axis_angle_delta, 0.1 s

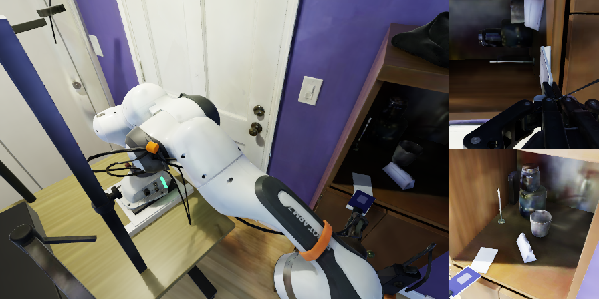R 676 260 287, -20 98 -3, 1 -3 -100, 3. Camera 661 -224 811, -53 52 -67, 70 71 0

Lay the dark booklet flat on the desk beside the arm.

position: -0.6 -2.5 0.7; rotation: -0.45 0.29 0.85 1.9; gripper: 0.0
